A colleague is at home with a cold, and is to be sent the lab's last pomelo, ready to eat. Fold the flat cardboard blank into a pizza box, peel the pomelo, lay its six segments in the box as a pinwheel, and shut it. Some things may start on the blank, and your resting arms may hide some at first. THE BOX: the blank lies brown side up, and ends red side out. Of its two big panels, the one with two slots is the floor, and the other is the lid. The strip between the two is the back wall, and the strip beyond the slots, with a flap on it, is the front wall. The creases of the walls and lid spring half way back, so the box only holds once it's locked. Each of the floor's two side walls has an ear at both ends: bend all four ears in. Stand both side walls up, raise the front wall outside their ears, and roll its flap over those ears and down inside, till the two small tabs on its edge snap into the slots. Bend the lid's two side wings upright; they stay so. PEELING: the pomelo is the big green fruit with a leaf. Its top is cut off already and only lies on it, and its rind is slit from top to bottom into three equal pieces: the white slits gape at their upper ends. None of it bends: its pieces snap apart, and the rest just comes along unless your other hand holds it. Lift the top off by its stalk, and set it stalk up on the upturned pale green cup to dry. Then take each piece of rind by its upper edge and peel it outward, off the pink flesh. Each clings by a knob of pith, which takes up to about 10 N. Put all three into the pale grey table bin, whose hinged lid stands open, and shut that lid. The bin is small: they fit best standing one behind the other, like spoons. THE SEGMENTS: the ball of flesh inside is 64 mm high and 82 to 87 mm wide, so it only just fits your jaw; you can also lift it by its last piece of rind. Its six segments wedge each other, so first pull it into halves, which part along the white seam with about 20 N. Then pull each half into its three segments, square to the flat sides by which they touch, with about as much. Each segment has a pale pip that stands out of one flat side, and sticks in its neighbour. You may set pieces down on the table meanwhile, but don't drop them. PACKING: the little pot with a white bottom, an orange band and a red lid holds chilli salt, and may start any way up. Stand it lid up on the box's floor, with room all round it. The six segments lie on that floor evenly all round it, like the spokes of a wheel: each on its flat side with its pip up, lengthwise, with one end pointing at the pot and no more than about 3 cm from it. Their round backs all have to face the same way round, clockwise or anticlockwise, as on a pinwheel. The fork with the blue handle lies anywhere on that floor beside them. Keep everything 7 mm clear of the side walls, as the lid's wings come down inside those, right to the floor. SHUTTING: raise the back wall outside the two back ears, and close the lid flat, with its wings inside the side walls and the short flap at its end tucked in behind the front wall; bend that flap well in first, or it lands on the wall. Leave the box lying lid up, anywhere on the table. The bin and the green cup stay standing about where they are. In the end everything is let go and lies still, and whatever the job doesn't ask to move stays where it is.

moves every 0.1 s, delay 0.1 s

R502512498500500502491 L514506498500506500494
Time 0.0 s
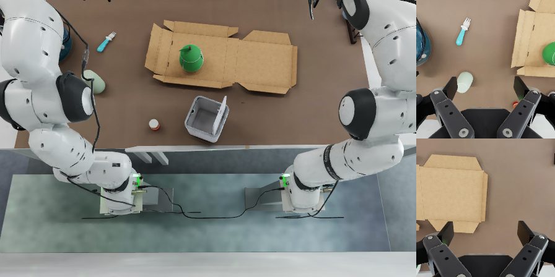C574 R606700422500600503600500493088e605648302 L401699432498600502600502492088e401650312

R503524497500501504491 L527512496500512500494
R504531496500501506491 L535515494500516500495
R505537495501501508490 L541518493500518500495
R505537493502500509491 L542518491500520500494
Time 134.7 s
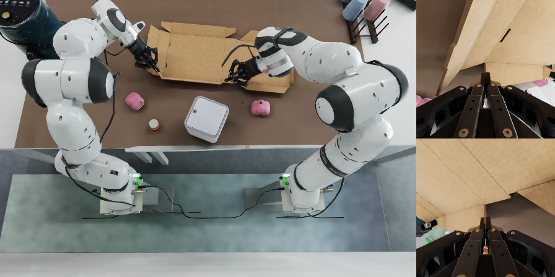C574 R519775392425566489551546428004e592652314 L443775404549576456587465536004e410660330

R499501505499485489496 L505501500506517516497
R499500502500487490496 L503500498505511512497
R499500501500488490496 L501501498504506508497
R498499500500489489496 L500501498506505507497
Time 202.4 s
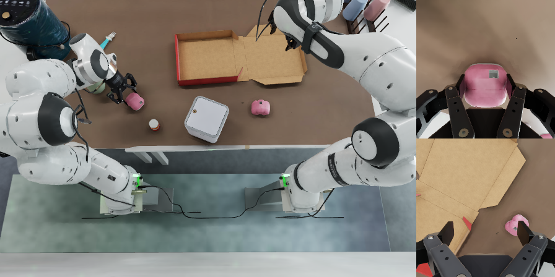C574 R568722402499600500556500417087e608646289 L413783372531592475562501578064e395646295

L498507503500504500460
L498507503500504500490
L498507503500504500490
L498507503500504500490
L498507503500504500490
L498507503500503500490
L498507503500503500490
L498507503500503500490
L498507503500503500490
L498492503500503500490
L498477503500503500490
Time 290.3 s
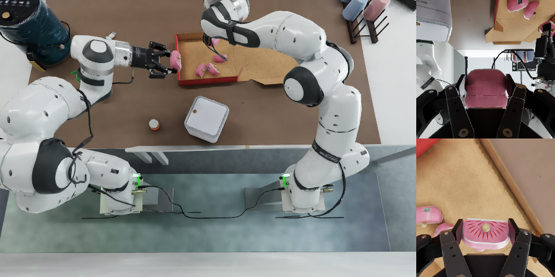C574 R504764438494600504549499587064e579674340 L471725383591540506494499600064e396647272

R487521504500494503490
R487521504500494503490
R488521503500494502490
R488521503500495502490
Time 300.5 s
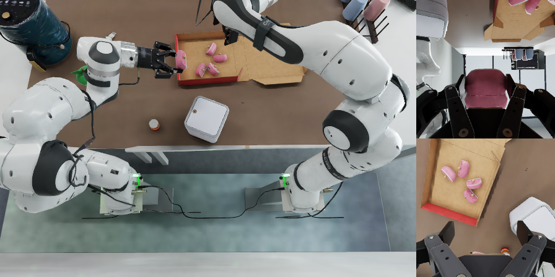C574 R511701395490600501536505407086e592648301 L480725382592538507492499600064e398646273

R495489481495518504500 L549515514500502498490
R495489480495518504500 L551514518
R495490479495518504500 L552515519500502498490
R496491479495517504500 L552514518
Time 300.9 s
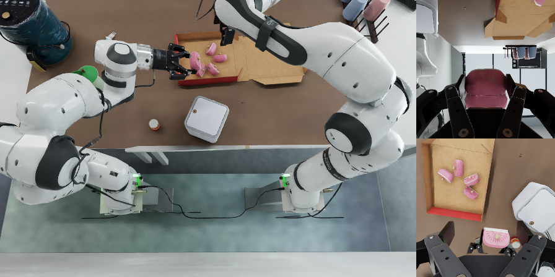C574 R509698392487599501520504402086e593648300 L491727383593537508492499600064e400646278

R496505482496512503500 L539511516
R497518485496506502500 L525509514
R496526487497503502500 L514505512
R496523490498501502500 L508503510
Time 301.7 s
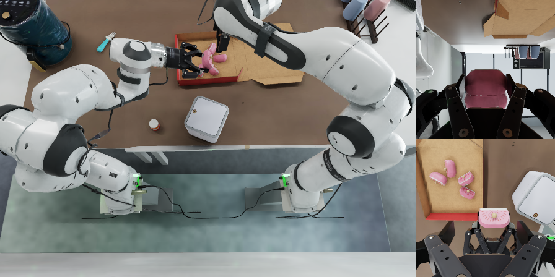C574 R507705390485599500508501400086e593648298 L501729386593536507493499600064e404646286

R497511489 L506504506
R497511489 L506504506
R497511490 L506504505
R497510490 L506503505
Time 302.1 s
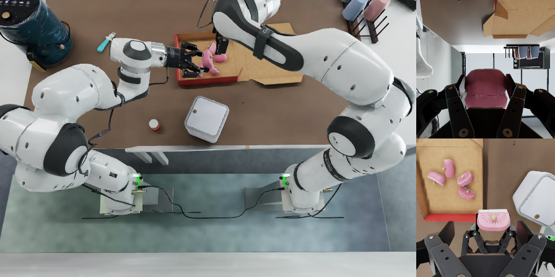C574 R506708390485599500508501400086e593648298 L501729386593536507493499600064e404646286

R498507490 L506503505
R498504490 L506503505
R498502490 L506503505
R498501490 L506503505
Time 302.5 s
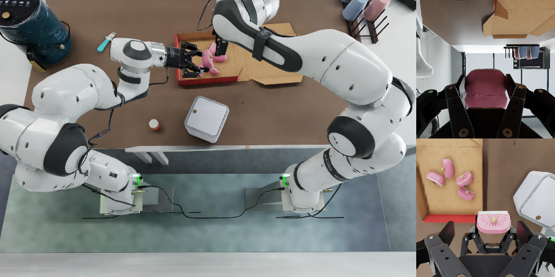C574 R506710390485599499508501400086e594648298 L501729386593536507493499600064e404646286

R498501490 L505504504
R499501492 L505503503
R500501494 L503502502
R500501497
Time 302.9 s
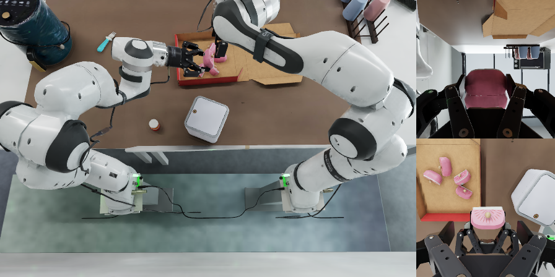C574 R506710388484599499508500400086e594647297 L502730388593536506494499600064e405646288

hold
hold
hold
hold
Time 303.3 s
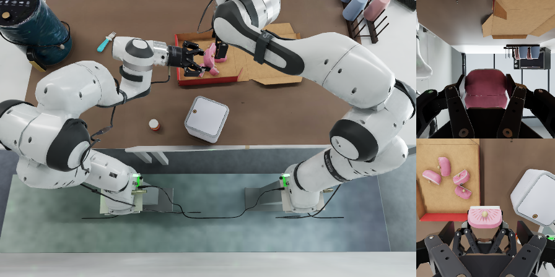C574 R506710387484599499508500400086e594647296 L502730388593536506494499600064e405646289

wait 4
R499512501
R496523501
R495531501
R495533500500500499500
R495530501
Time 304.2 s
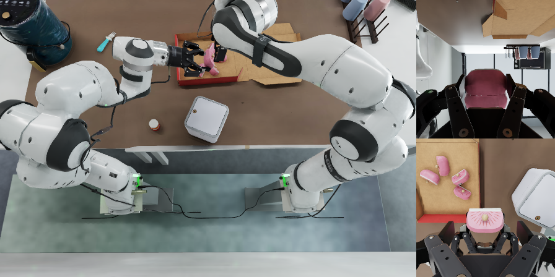C574 R505716387483599499508501400086e594647296 L502730388593536506494499600064e405646289

R495526501
R495521502
R495517503
R495512504
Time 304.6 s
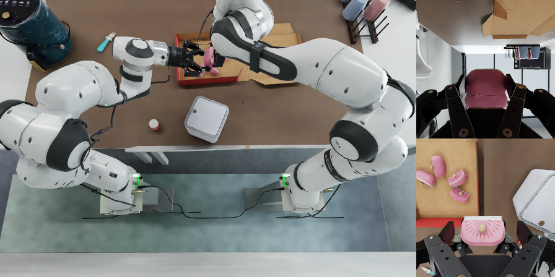C574 R505723386484599499508501400086e594647296 L502730388593536506494499600064e405646289

R495507504
R495504504
R496503504
R496503504
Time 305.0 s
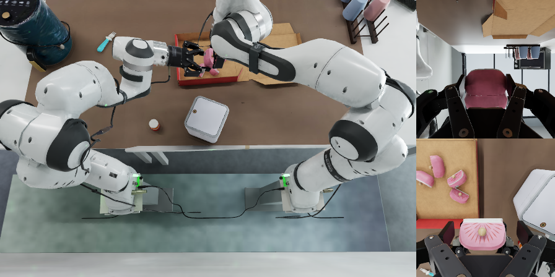C574 R504724386484599499508501400086e594647296 L503730388593536506494499600064e405646289

R496503504
R496503504500500499460
R496503504500500499460
R496503504500500499460
R496503503499499499460
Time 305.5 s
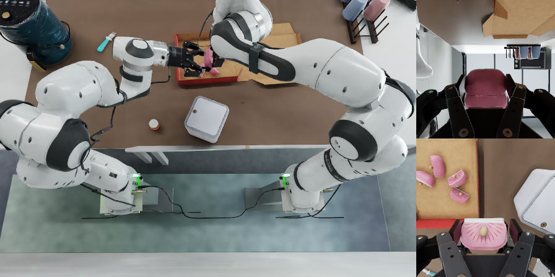C574 R504724387483599500507501400063e594647296 L503730387593536505495499600064e405646289

R496503501499499499460
R496503501499499499460
R496503501499499499460
R496503501
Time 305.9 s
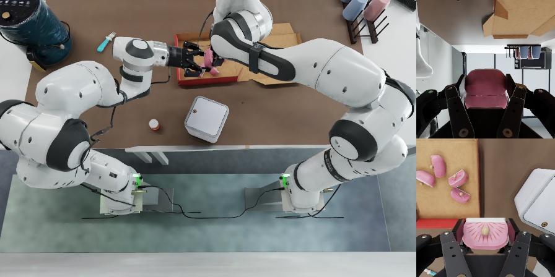C574 R504724387483599500507501400063e594647296 L503730387593536505495499600064e405646289

R496503501
R496503501
R497503501
R498502500 L500498499
R499502499 L501497499
R499501499 L502497498
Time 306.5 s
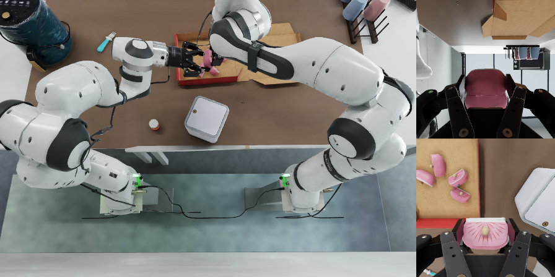C574 R504725388483599499507500400063e593648297 L502731388593536506494499600064e405646289

L502497498
R500497499 L501501498
R501493499 L500505498
R502490499500499498490 L500508498
R503487499500499497490 L499510498
R503485499501500493490 L498512498
R503483499502500490490 L498514498
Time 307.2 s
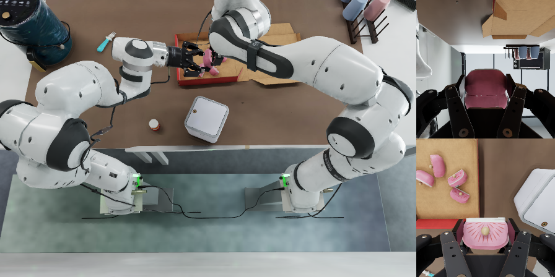C574 R504724388485599498508499400063e593648298 L502730388593535506494499600064e405646289

R502483500502500487490 L497516498
R501483500502500486490 L496517499
R500483501502500485490 L495519500
R500482501502501484490 L494520500
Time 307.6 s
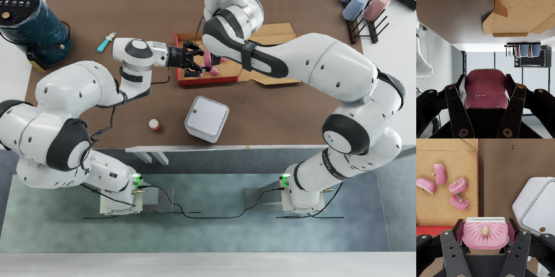C574 R504723387499600499509499400063e589649302 L503730387594534506495498600064e405646289

R500480501503501483490 L494522500
R501478501503501483490 L493524500
R502475502503501488490 L492527500
R503473502502501493490 L491531501
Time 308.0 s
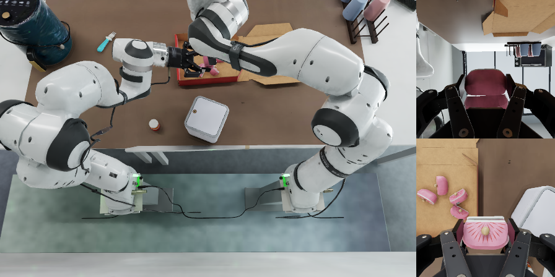C574 R504722387515599499508498400063e584652307 L503730387594534506495497600064e405646289

R505470503502501497490 L491531501498499502490
R509469503503501498490 L493527502
R509475503503500498490 L496516503
R509481503503500498490 L498508503
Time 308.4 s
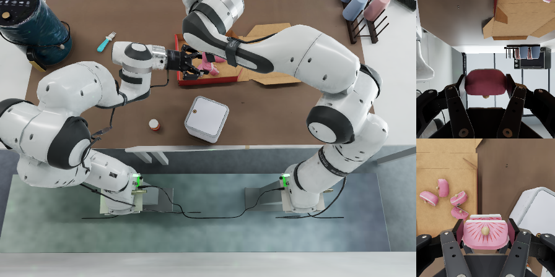C574 R503716387516599499508498400063e582653309 L501734387594535506494498600064e405646290

R509484503503500498490 L498504503
R510486503503500498490 L497501503
R510485503503500498490 L497498502
R510485503503500497490 L496496502
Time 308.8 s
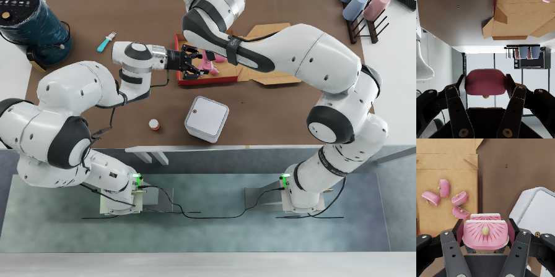C574 R503714387515599499508498400063e582653309 L501734387594534506494498600064e405646290

R510486503503500497490 L496498501
R510487503503500498490 L496501500
R509489502503500498490 L497504500497500502490
R508490502503500498490 L497506500497500502490
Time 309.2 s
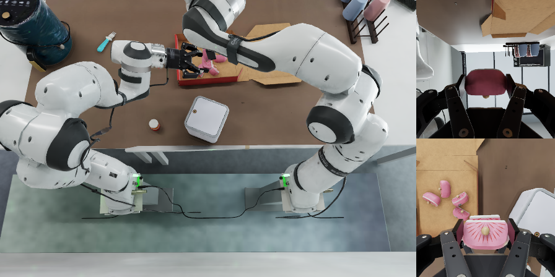C574 R504713387516599499508498400063e582653309 L501731387594534507494496600064e404646289

R509490502503500498490 L497506500496500502490
R509490502503500498490 L497506500496500502490
R509490502503500498490 L497506500496500502490
R509490502503500498490 L497506500497500502490
R509490502503500498490 L497506500497500502490
R508491501 L497506500497500502490
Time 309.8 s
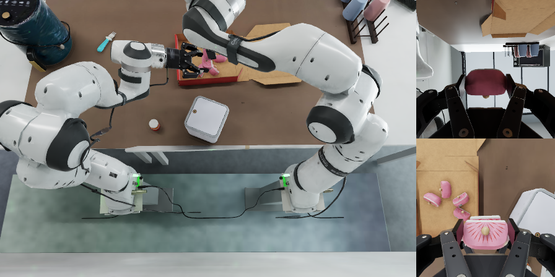C574 R504713388517599500508499400063e582653309 L501731388594534507494497600064e404646289

R506492500 L497506500497501502490
R504494499 L497506499498501502490
R503497498 L497506499
R502499499 L497506499
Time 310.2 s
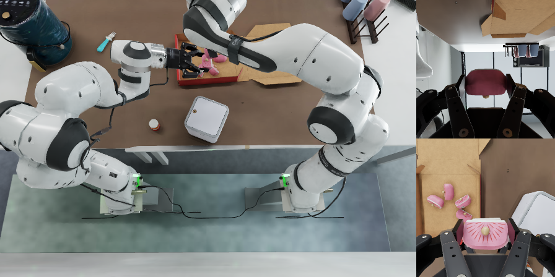C574 R505711388517598501508500400063e583652308 L501731388594534507493498600064e404646289

R502500499 L497506499498501502490
R502500499 L497506499
R502500499 L498506499
R502500499 L498506499
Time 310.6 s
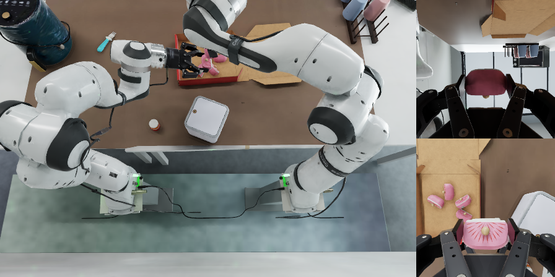C574 R505710388517598502508500400063e583652308 L500732388594534507493498600064e404646289

R502500500 L498505499
R502500500 L484502499498501505490
R502500500 L469499499498501508490
R502500499 L457494500498501510490
R502500499 L462492499498500508490
R500502502499495501490 L460491496499501508490
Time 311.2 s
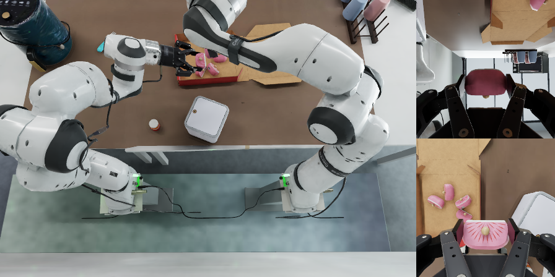C574 R505710388517598502508500400063e583652308 L491730390591542506494498600064e403646286

R498505506499490502490 L458494493499502509490
R497507509498485502490 L454496493499503510490
R496507510498486503490 L463497493498502508490
R494511514498482504490 L463501497501508510490
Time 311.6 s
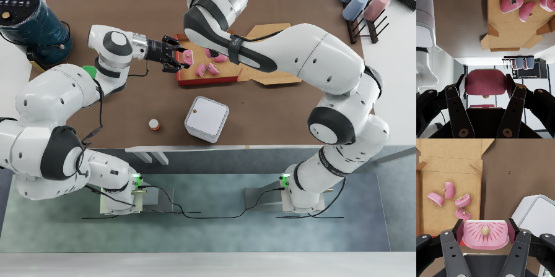C574 R506710389517599502516499401063e583652308 L479728390587550505496497600064e400646281

R491514517497478505490 L462505501504513513490
R489517520496474506490 L463507507506518514490
R488519521495472506490 L466508514508521513490
R487520522494472507490 L473512518509523512490
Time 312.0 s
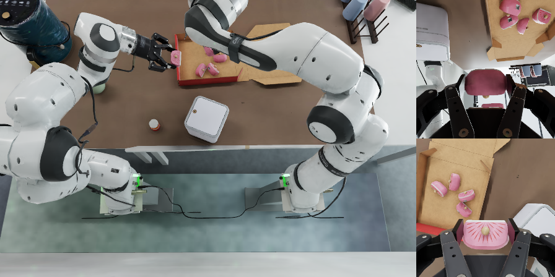C574 R505712392515599504535499406063e583653309 L469728389580559498508492599064e400646280

R486520522494472508490 L477517521509525512490
R485519521493472509490 L480521523509525512490
R484517521493472509490 L481521524509526512490
R483516521493472509490 L480520523509526512490
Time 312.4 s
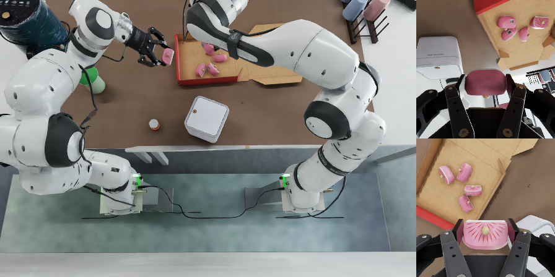C574 R503716397511599504559497420063e582654312 L461730393570570488531485594064e401646287

R482515521493472509490 L479518522509526512490
R480515521494471509490 L479517522509526511490
R480515522494471509490 L479517522509526511490
R480515521494471508490 L479517521509526511490
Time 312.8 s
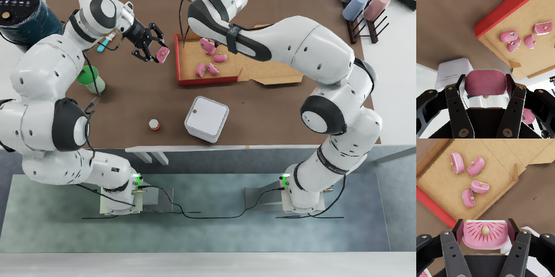C574 R501720403506600502582496442063e580656316 L453734398555581480557481580064e402646296

R480515520494472508490 L479517521509526512490
R480514520494472508490 L480517521508527512490
R480514519494472508490 L481517520508527512490
R480514519495471507490 L483517520508527512490
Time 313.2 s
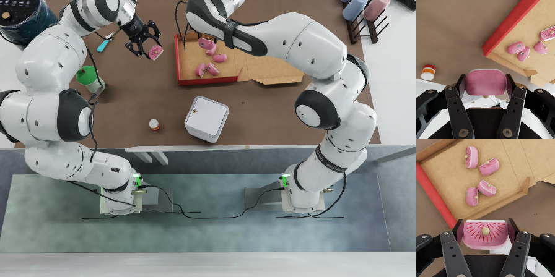C574 R499724408505600500594496467063e578659321 L445736403539589478576483563064e404647302

R481514518495471507490 L483518521509527512490
R482514518495471506490 L484518520509527512490
R483514518496471505490 L484518521509527512490
R485514518497471505490 L484518522510527512490
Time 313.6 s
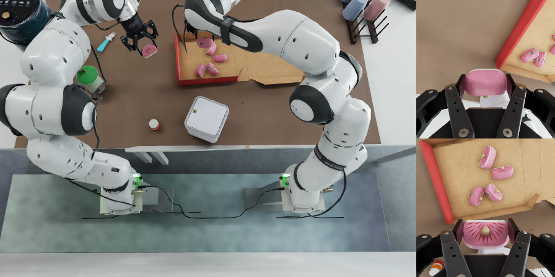C574 R497727411503600498600497492063e576662325 L439739407524595478589488544064e405648305

R487514518497471504490 L484518523510527512490
R489514519498471503490 L484519523510527512490
R489514519498471502490 L485519523510527512490
R490514519498471502490 L492516518507520508490
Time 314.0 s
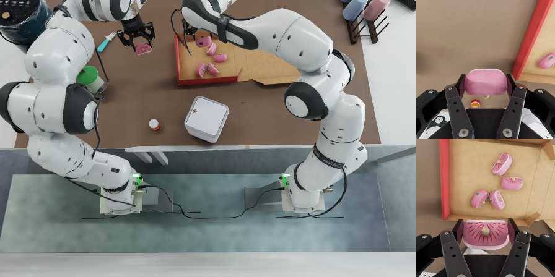C574 R494730415503600498597498524063e574666329 L431742413505599486598497518064e405649307

R490515519498471502490 L498514511503514505490
R490515519498471503490 L502513506501509502490
R490515518498471503490 L503512505501507502490
R491515518498471503490 L504511505501506501490
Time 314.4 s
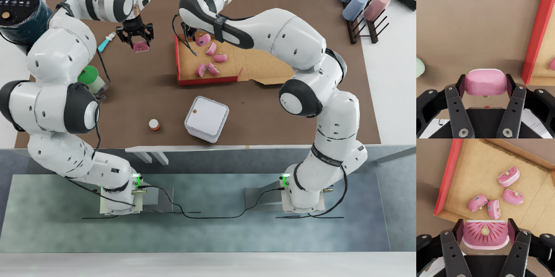C574 R492734418504600499586497550063e572670332 L430743414501599488599500510064e406649307

R491515518498471503490 L504511505501505501490
R491516518498471502490 L504511504501505501490
R491517517498471502490 L504511504500505501490
R491517517498471503490 L504511504500505501490
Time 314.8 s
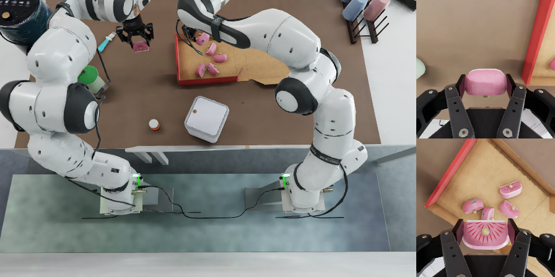C574 R491737421505600500571497570063e570673335 L430743414501599488599500510064e406649307

R491518516498471503490 L504511504500505501490
R491517516498471503490 L504511504500505501490
R490518517498471503490 L504511504500505501490
R490518517499471503490 L504511504501504501490
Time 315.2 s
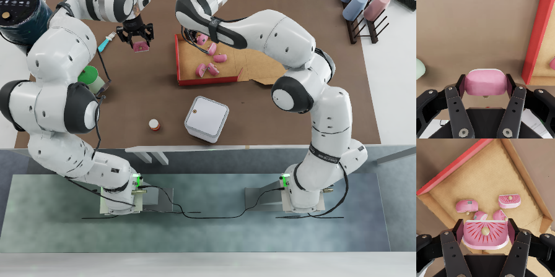C574 R490741424506600501545496589063e568677337 L430743414501599488600500508064e406649308

R490519518499471503490 L503508503501503501490
R490519518499471504490 L501504502
R489519518499471504490
R490519518499471504490
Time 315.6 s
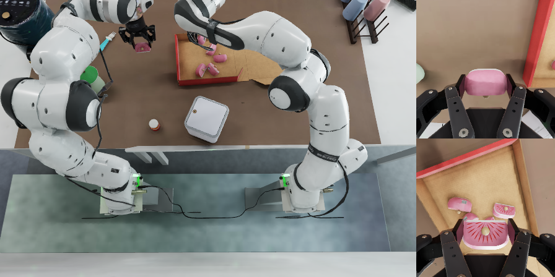C574 R489745427507600502522496597063e567680339 L431746415500599488600501506064e406649309

R490520517499471504490
R490521517498471504490
R490522517498471504490
R490526516498471504490
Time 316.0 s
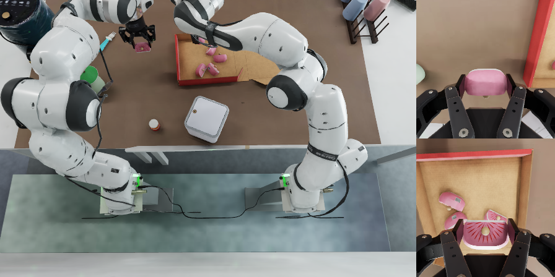C574 R488749429507600504494497600063e566683341 L431746416500599488600501506064e406649309

R490530516498471504490
R492535513498473503490
R493537511498476503490
R494535509497480503490
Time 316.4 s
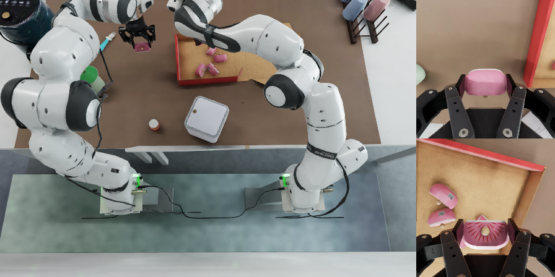C574 R486756432507600505467498594063e565686343 L431746416500599489600501506064e406649309

R495531506497484503490
R497526505497487503490
R497522505498489504490
R497519504498491504490
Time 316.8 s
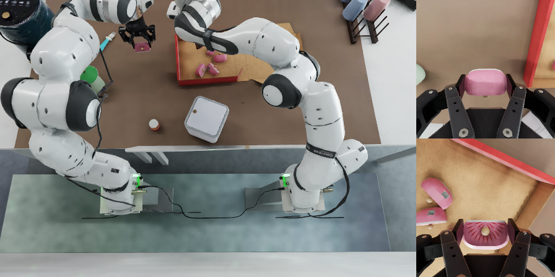C574 R486764433507600504453500588063e565690344 L431746416500599489600501506064e406649309

R498517504498492504490
R498517503498492503490
R498517503498492503490
R497517503498492503490
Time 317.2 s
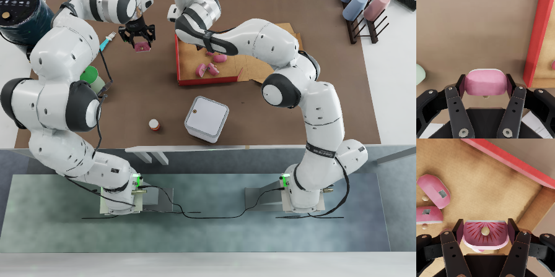C574 R486768433507600504447501585063e565691345 L431745416500599489600501506064e406649309

R497515503498494504490
R497512503498496504490
R498509503499497504490
R498508503499497504490
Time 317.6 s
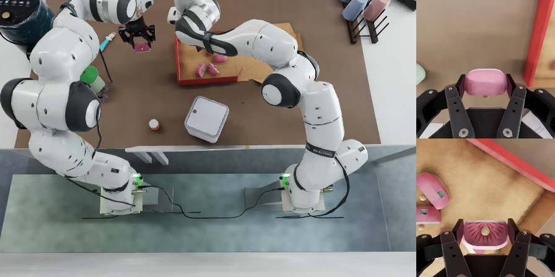C574 R485770433507600504445501584063e565691345 L431745415500599489600501506064e406649309

R498507503499497504490
R499507502498497503490
R499506502498497503490
R499506502498497503490
R499512502498498504490
R499519502497498505490
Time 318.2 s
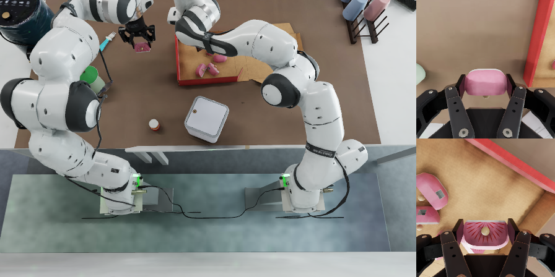C574 R485770433506600504444501583063e565691346 L431745415500599489600501506064e406649309

R499524503497498506490
R499527502497499506490
R498527501497499506490
R497526499496499506490
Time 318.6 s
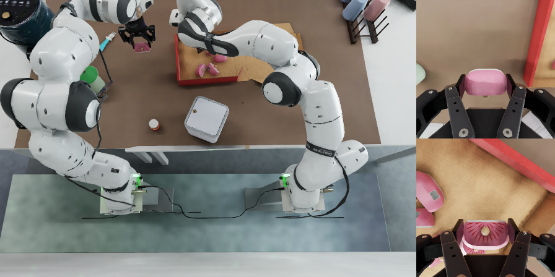C574 R486775434505600503444500583063e566692347 L431745415500599489600501506064e406649309

R496521498496499505490
R495518498497499505490
R495512499497499505490
R495508499497499505490
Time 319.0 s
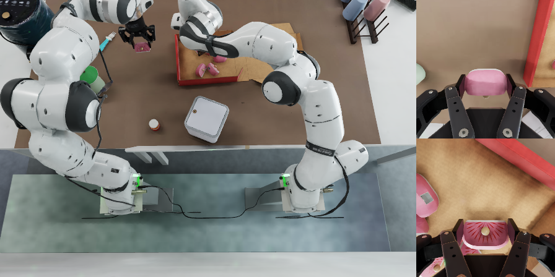C574 R486781434504600502444500583063e566694348 L431745415500599489600501506064e406649309

R496505499497499505490
R496504499498499505490
R496504499497500505490
R496505498497500504490
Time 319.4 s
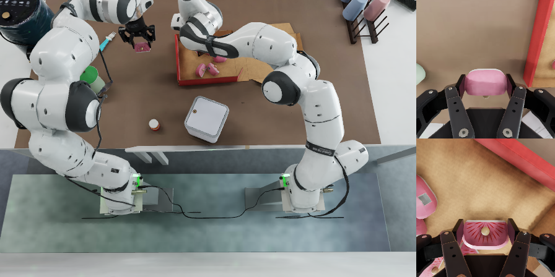C574 R486781434503600502443500582063e566694348 L431745415500599489600501506064e406649309

R497504498497500504518
R497504498497500504518
R497504498497500504518
R497504498497500504514
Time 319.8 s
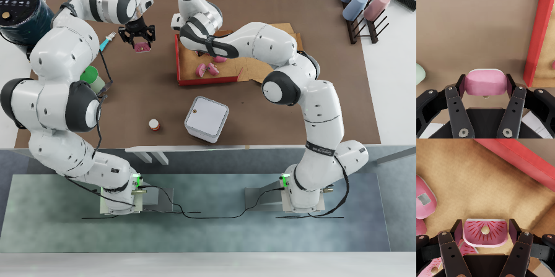C574 R486781434503600502443500582074e566694348 L431745415500599489600501506064e406649309

R497504498497500504500
R497505498497500504500
R497504499498499503500
R498504499
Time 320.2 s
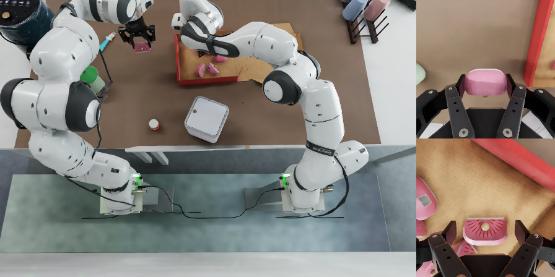C574 R485782434501600500443500582081e567694348 L431745415500599489600501506064e406649309

R497502498
R497501498
R497501498
R498501499
